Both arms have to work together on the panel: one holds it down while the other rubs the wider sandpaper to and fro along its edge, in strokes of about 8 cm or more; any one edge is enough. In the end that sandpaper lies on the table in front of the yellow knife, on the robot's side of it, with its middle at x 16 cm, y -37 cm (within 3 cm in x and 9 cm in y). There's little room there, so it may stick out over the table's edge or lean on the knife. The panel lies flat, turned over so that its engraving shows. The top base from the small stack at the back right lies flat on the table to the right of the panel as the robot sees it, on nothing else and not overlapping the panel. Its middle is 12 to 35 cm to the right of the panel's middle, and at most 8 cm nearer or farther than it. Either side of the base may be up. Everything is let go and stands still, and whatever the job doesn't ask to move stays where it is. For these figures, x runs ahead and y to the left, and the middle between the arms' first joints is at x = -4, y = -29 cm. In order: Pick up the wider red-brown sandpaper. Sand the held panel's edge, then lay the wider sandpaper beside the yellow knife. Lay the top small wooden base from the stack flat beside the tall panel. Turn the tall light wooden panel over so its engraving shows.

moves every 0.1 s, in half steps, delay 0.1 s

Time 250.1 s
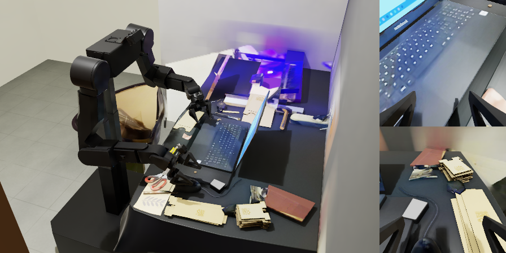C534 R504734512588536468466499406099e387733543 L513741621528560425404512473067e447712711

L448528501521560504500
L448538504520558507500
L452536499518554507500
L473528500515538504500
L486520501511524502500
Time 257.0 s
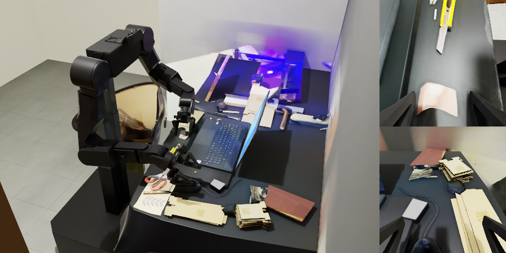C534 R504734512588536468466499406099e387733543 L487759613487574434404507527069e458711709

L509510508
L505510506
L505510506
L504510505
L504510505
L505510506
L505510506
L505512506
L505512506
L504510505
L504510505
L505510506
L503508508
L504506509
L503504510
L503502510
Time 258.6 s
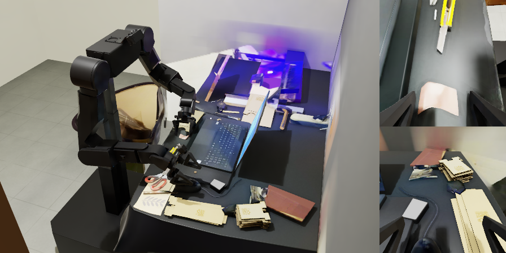C534 R504734512588536468466499406099e387733543 L487759613486573433404506527069e458711709

L503502510
L503502510
L503502510
L502502509
L500502507
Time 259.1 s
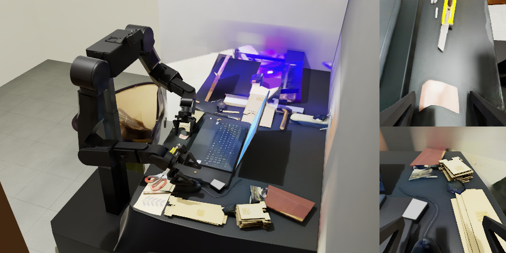C534 R504734512588536468466499406099e387733543 L488759614486574434404506527069e458711709

L498502504
hold
L498502501501500502473
L497500500501500502473
L499500498500500500486
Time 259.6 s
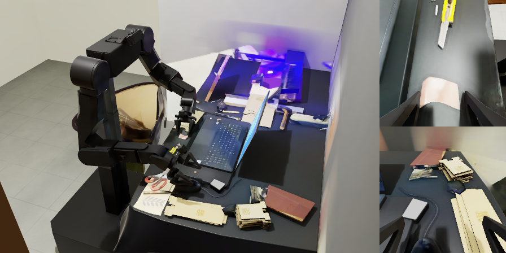C534 R504734512588536468466499406099e387733543 L488759615486574435404505526051e458710710

L498500497500500500495
L498500497500500500495
hold
L498498497500500500506
hold
R493502520500490503467 L500492497
R485502541499480506467 L500486497
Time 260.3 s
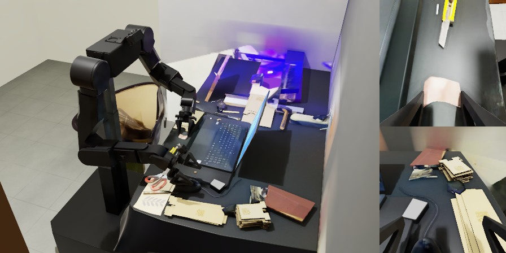C534 R504734513588536469467499405092e386732542 L488759615486575435403505526046e458710710

R464504579500460513481 L498472497
R452502613498442517500 L498458497
R443496627494436519500 L497452502495494496500
R445494633496434518500 L498454507491484494500
R450492640496432515500 L488468524489464496500
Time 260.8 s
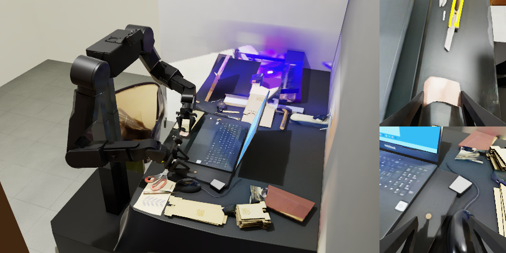C534 R494737538586550509511498401064e378728533 L490753616491575434402506519046e456708712

R450500637498434517500 L471486539489448498500
R468504638497444512500 L465492546489442498500
R488502638494452505500 L471484539485438496500
R500506647496456501500 L475482534484436495500
R506514655500460503500 L473484535483436498500
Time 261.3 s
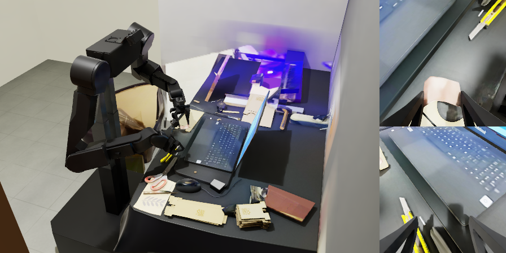C534 R484739573564561546560499420064e383727526 L488752628530569434406508466046e426706718

R506524652499462506500 L476484538483434498500
R508528648496464505500 L480486540485434496500
R507528647496464505500 L480488540486436498500
R505526651498462507500 L483488540488438497500
R506534632495466506500 L492494536492456496500
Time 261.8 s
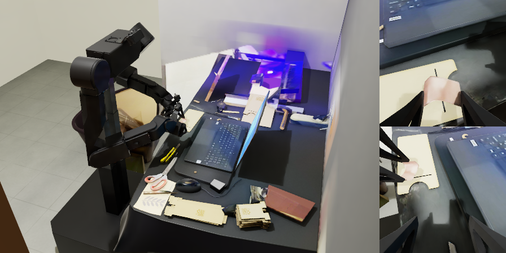C534 R485744611543564563583499444064e401733539 L484752641566561457443503418046e392705705

R509538616495472504500 L497502530493472498500
R509550576496484505500 L508510531498488497500
R509554548496492505500 L507522530
R506554521495498504500e525496496 L503522520
R504546512e522494489 L505512516
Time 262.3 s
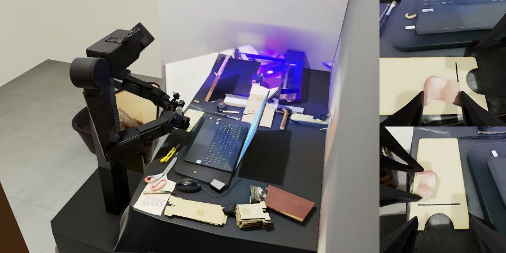C534 R487753632531566568591501458064e415733549 L485754648574558467459500409046e383705697

R498538501 L503504508
R496542488
R492534486
R493526488
R494518492
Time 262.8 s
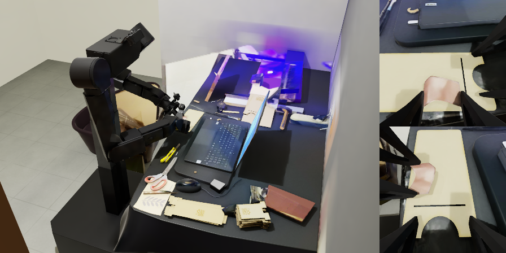C534 R488758633531566569591500459064e417733548 L485755649574559467459501409046e383705698

R495516494e506498488
R495516494e506498488
R494516492
R494516492
R494516492
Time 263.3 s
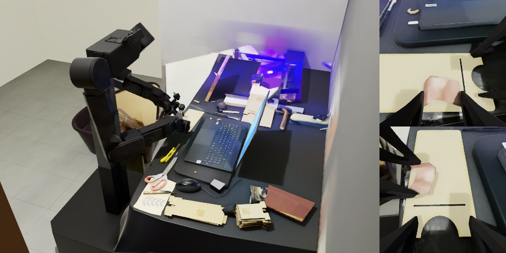C534 R488758633532565569591500459064e417732547 L485755649574559467459500409046e383705698

R496516491
R494516492
R496514491
R497514492
R497514492
R497512492
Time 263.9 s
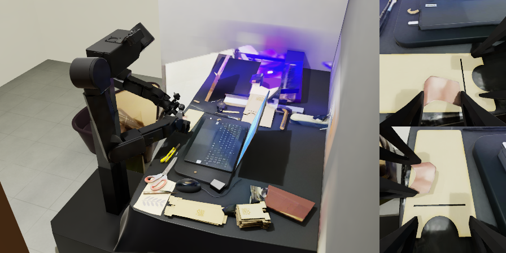C534 R488758633531565569591500459064e418732547 L485755649574559467459500409046e383705698

R497512492
R498512494
R500512493
R498512494
R498512494
R498512494
R498512494
R498512494
R497514492 L477522510500498500500
R496516491 L456544518
R497516492 L473536510503496508500
R497516492 L508508494504498509500
R497516492 L526500511
R497516492 L526508538
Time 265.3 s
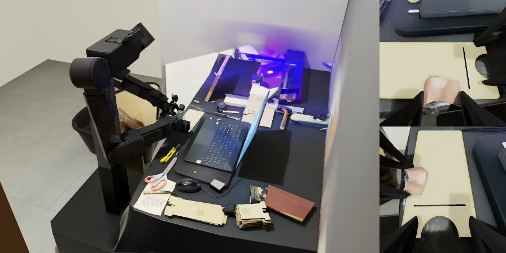C534 R488758633531565569591500459064e418732546 L483758651574559467460499408046e382702700

R495516494e508496487 L521518574
R497516492e508496484 L520518587
R492516493 L523514590507498502500
R495516494 L524514589
R495516494 L521514579
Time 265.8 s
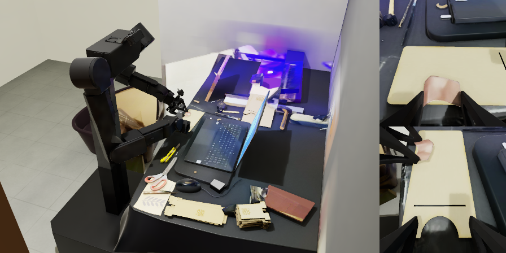C534 R488758633531565569591499459064e419732545 L491758667575557467460499408046e389700708

R495516494 L518514571
R496516491 L501508514
R496516491 L486504468
R494516492 L471498422
R494516492 L461496394
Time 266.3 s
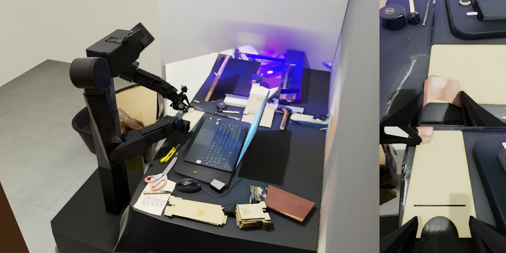C534 R488758633531565569591499459064e419732545 L494758675576559471462503408046e391698712

R495516494e506496488 L457496385493504500500
R497516492e506496488 L457496392494502499500
R494516492 L462498409
R495516494 L463500417
R495516494 L479508478
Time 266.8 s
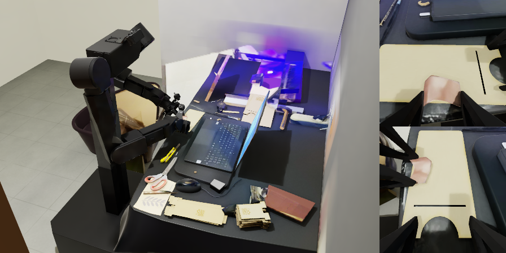C534 R488758633531565569591499459065e420731544 L485759653575558470461502408046e384703701

R495516494 L492518533
R495516494 L511518574
R495516494 L516518598506500505500
R495514494 L523514598506500505500
R495516494 L525516596505500504500
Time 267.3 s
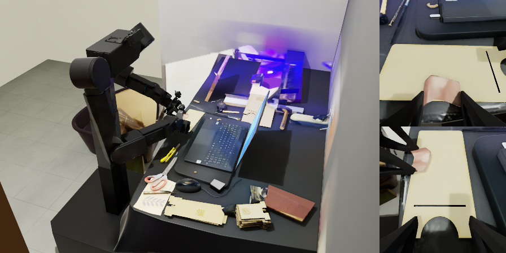C534 R488758633531565569591499459065e420731543 L488759662576556466460499408046e386701706

R495516494 L522516586505498504500
R495516494e504498489 L519516578506498505500
R495516494e504496489 L502510519504498505500
R492516493 L487506470505498504500
R494516492 L474498422
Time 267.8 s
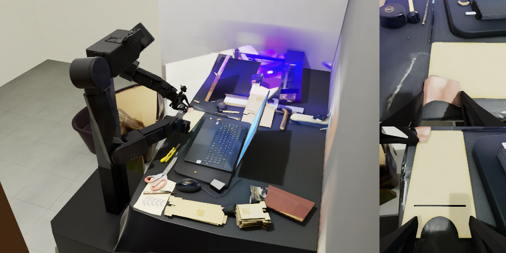C534 R488758633531565569591499459065e421731543 L494759677575558469461502408046e392697714

R494514492 L464496392
R494514492 L461494384494502502500
R495514494 L468490390494502499500
R495516494 L472492402494502499500
R494516495 L474494412494502499500
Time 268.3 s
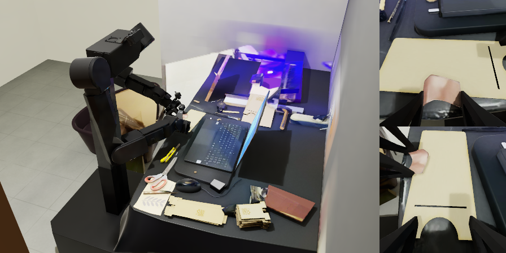C534 R488758633531565569591499459065e421731542 L485759658574560471462502408046e385702703

R494516495 L488502474
R494514495 L496512525
R494516495 L509516573
R494514495 L522518596507500502500
R494516495 L525512596507500502500
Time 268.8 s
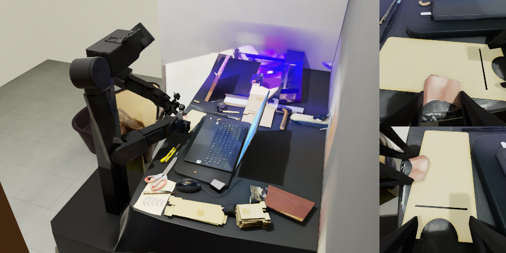C534 R488758633532565569591499459065e421731542 L486759658575557467460499408046e385702703

R494514495 L524512592
R494514495e506498491 L522512583
R494514495e506496491 L519512573
R494514495 L517490537
R494514495 L518468511
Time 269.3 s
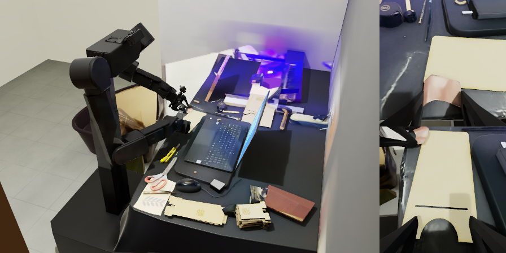C534 R488758633532565569591500459065e422730541 L493759677575558468460500408046e392696714

R494514495 L512454493
R494514495 L506448488
R494514495 L498470494
R494514495 L496488495
R494514495 L498496497
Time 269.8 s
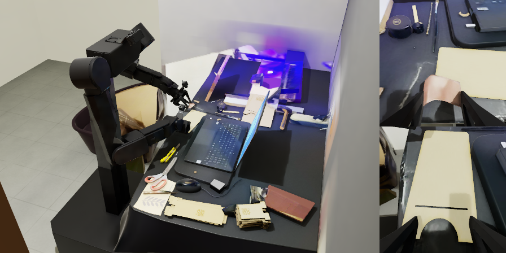C534 R488758633532565569591500459065e422730541 L496752678575559469461501408046e392694716

R494514495 L498496497
R494514495 L498496497
R494514495 L498496497
R494514495 L498496497
R494514495
R494514495
R494514495
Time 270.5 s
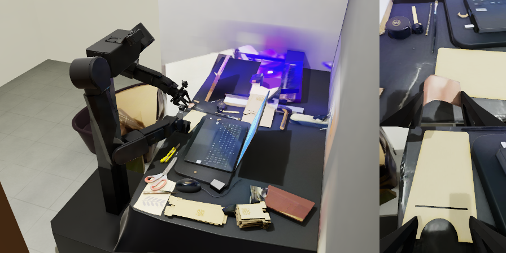C534 R488758633532565569591500459065e422730541 L495752677575558468461501408046e393695716

R494514495
R494514495
R494514495
R491520494 L532522473500506500500
R488526491 L563544448500512500500
R488526491 L530550470499514498500
R488526491495498504500 L470548513502510499500
R488526491495498504500 L464542525508504507500
R491526492494500505500 L508522504504498509500
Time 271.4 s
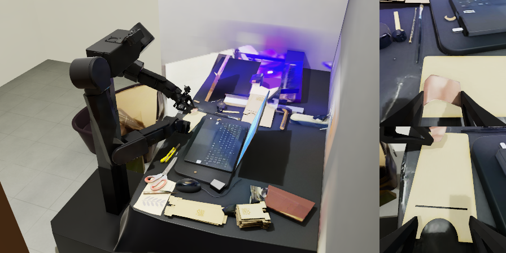C534 R488758633532564570591500459065e422730541 L498757671573556460452500412046e399699716

R491526492494500505500 L512506476
R490526493494500505500 L483508460
R491524492494500505500 L455512439
R491526492494500505500 L443510423
R490524493495500504500 L442508416
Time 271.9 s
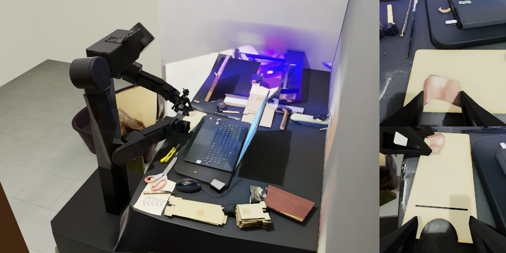C534 R488758633532564570591499459065e422730541 L496758665573557463453502412046e396701712

R490524493495500504500 L448506414
R491526492494500505500 L455506419
R491526492494500505500 L459508428
R490524493494500505500 L482512483
R491526492494500505500 L504518529
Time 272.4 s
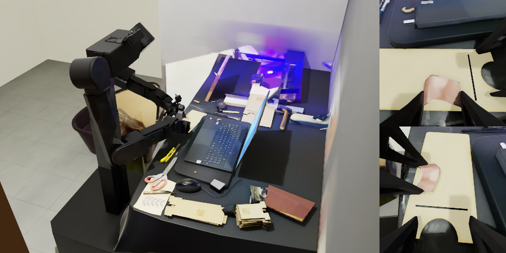C534 R488758633532564570591499459065e422730541 L487759649572557462453501412045e389705704

R491524492495500504500 L535514564
R491524492494500505500 L557508583507498502500
R490526493494500505500 L557510587508498501500
R490524493495500504500 L553512588
R491524492494500505500 L543512581
